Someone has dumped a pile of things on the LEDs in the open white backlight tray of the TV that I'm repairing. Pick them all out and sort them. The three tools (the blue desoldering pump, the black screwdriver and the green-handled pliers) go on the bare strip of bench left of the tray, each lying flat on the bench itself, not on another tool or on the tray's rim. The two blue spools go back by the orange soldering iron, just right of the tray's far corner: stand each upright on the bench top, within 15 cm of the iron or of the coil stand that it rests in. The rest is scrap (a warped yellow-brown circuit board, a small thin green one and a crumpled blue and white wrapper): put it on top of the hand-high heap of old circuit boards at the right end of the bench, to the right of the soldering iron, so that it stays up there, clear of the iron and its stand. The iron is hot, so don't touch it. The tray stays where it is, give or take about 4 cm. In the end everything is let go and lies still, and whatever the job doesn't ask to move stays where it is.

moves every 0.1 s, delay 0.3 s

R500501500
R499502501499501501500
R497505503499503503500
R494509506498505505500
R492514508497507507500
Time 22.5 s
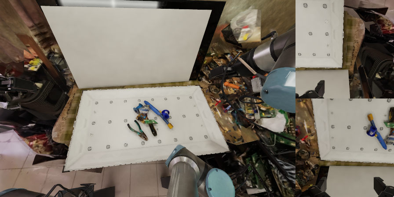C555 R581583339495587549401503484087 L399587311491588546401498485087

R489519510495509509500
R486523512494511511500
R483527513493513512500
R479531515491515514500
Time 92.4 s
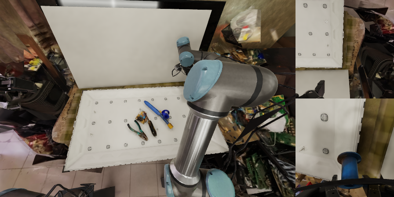C555 R598661409549586489484521596050 L399587311491588546401498485087

R573484504514514478490
R555487501511511483490
R536493500507508489490
R521497499504505494490
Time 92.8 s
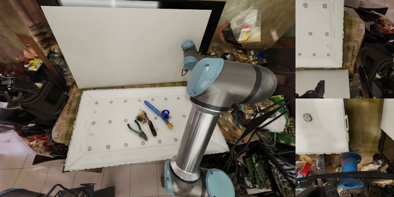C555 R621657414566575492502509600050 L399587311491588546401498485087

R511500499501503497490
R505502499
R503502499
R502502499
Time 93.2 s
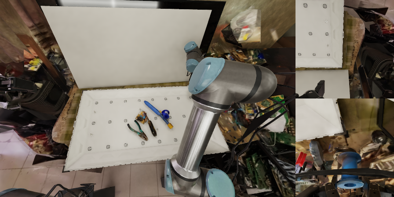C555 R631654414573568493510500600050 L399587311491588546401498485087

R501502499
hold
hold
hold
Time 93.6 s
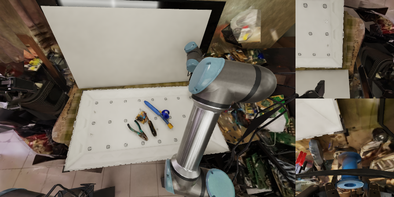C555 R632654414574567492511500599050 L399587311491588546401498485087

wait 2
R500506501
R501512501
R502518501
R502521501
R503523501
R502524501
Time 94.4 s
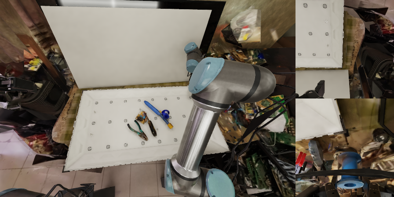C555 R632655414574567492511500599050 L399587311491588546401498485087

R502524500
R502525500
R501525500
R501521500
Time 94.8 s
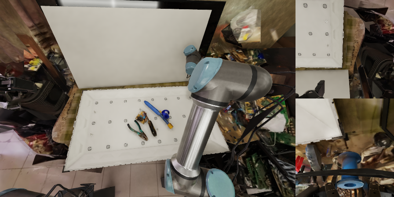C555 R633660414574567492511500599050 L399587311491588546401498485087

R500521500
R500522500
R500519499
R500519499
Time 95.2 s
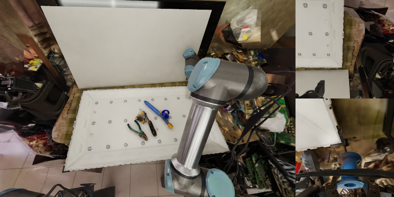C555 R633666415574567492511500599050 L399587311491588546401498485087

R500519499
R500518499
R500518500
R500514500500499500520
